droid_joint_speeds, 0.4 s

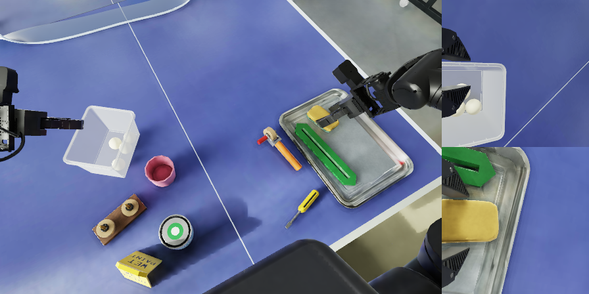R joints -62 -96 80 -100 -78 45 13, 397 -536 25, 33 10 -94, 28 -96 0, 72. L joints -87 39 -69 -66 57 69 -30, 652 212 166, 36 -36 -86, -60 -80 9, 36. Camera 145 5 756, 39 -20 -90, -45 -89 0

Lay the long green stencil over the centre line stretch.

[-0.15, -0.25, -0.21, -0.34, -0.20, 0.43, -0.10, 0.32, 0.00, 0.00, 0.00, 0.00, 0.00, 0.00, 0.00, 0.67]
